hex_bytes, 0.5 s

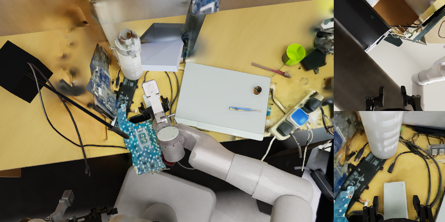R -49 947 259, -24 71 66, 94 0 34, 65. L -170 948 -115, 95 19 23, -4 -67 74, 33. Camera 1000, 0 97 24, 100 0 0

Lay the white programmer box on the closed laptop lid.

6F080590E8288047DD0EC800800800800800800833
